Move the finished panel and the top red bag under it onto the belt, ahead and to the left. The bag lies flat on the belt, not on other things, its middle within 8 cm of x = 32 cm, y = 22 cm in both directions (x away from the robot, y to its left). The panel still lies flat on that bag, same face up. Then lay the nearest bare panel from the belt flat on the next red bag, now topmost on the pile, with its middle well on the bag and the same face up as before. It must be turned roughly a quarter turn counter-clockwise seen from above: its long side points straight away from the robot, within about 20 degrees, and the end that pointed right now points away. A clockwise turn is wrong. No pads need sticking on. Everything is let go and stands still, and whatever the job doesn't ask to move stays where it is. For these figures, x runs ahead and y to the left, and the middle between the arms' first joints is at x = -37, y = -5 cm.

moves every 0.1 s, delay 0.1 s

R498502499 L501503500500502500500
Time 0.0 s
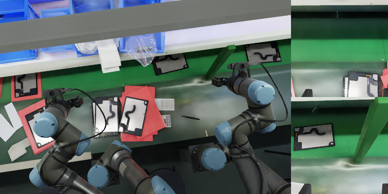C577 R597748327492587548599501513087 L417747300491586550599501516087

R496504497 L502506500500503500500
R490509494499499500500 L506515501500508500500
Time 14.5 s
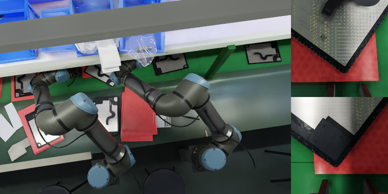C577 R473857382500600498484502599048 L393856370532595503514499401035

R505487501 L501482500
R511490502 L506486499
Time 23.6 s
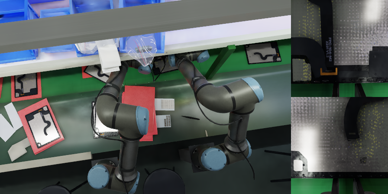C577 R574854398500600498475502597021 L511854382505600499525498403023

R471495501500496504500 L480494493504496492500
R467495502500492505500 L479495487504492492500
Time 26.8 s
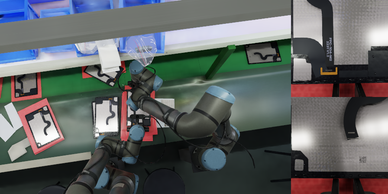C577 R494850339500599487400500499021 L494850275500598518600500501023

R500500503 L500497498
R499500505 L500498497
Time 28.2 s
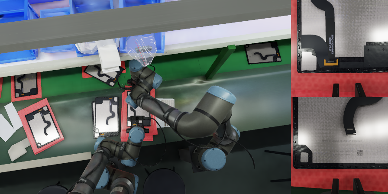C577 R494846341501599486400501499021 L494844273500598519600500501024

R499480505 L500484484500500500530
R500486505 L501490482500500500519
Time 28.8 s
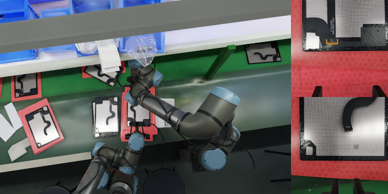C577 R494839343500599487400500499021 L494840264499598519600500501070

L501504498500500500514
L500502499500500500505
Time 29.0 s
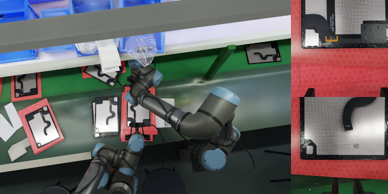C577 R494839343500599487400500499021 L494841263499598519600500501085

hold
hold
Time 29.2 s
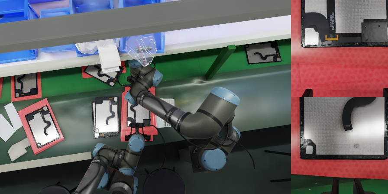C577 R494839343500599487400500499021 L494841263499598519600500501087

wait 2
R500500500500500500540
R500500500500500500540
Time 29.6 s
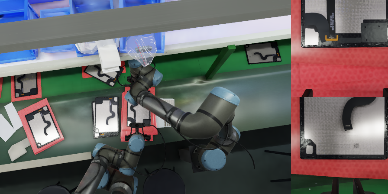C577 R494839343500599487400500499022 L494841263499598519600500501087

R500500500500500500540
R500500500500500500540
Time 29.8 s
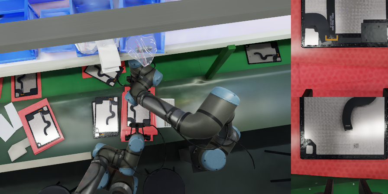C577 R494839343500599487400500499042 L494841263499598519600500501087

R500500500500500500539
R500500500500500500526
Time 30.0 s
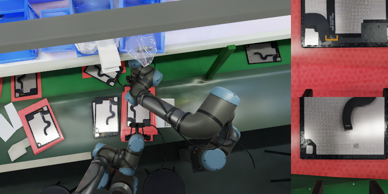C577 R494839343500599487400500499067 L494841263499598519600500501087

R500500500500500500514
hold
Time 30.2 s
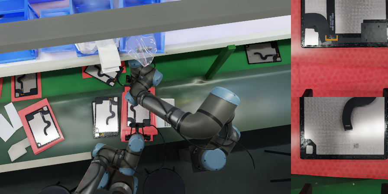C577 R494839343500599487400500499086 L494841263499598519600500501087

hold
hold
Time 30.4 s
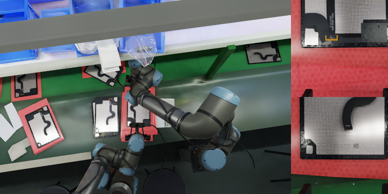C577 R494839343500599487400500499087 L494841263499598519600500501087

hold
hold
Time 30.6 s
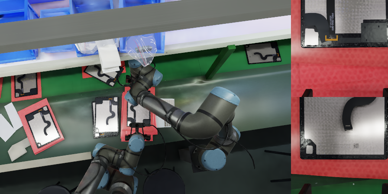C577 R494839343500599487400500499087 L494841263499598519600500501087

hold
hold
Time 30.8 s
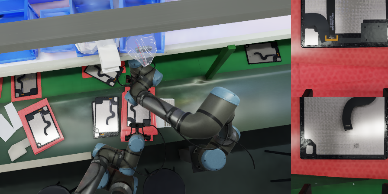C577 R494839343500599487400500499087 L494841263499598519600500501087

hold
hold
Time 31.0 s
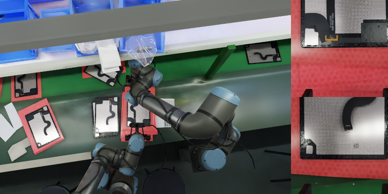C577 R494839343500599487400500499087 L494841263499598519600500501087

hold
hold
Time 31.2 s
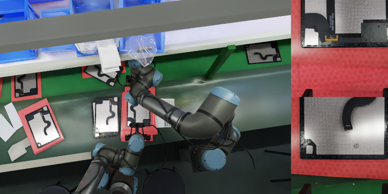C577 R494839343500599487400500499087 L494841263499598519600500501087

hold
hold
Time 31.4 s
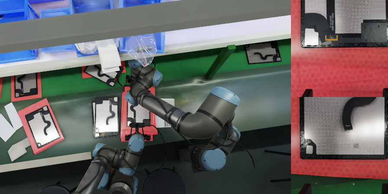C577 R494839343500599487400500499087 L494841263499598519600500501087

done
